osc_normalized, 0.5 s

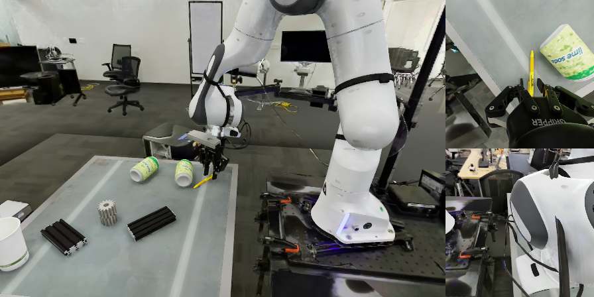R 418 -209 24, 12 20 -97, 83 -56 -1, 42. Camera 287 593 573, 9 -88 -47, -99 -11 1

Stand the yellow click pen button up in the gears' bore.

[-0.001, -0.001, -0.001, 0.002, -0.010, -0.004, 0.97]
